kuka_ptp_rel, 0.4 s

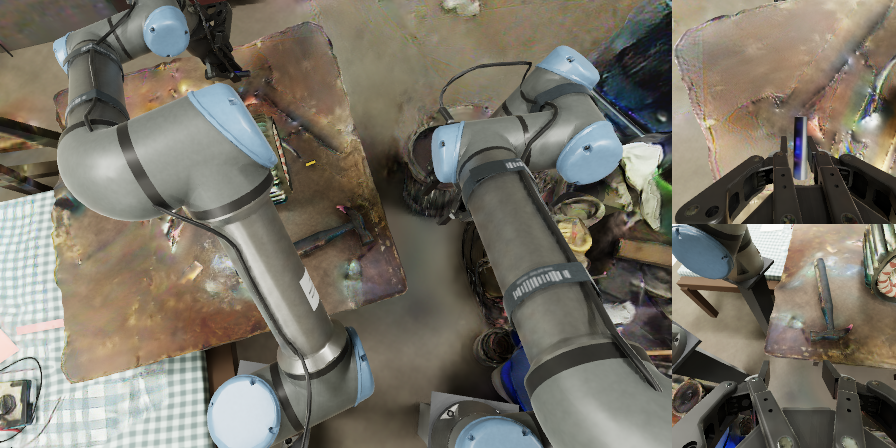R joints -75 -96 -111 -84 125 -114, 390 -66 175, -43 48 -76, 83 55 -13, 60. L joints -56 -133 -70 -77 72 116, 708 408 63, 4 -34 -94, -99 -15 1, 23. Camera 76 2 975, 31 12 -94, 15 -99 -8

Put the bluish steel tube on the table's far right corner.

R: GRIP(59.9)
L: PTP_REL {A1 -9.30, A2 -8.22, A3 14.30, A4 -0.88, A5 4.62, A6 -10.23}
L: GRIP(0.0)
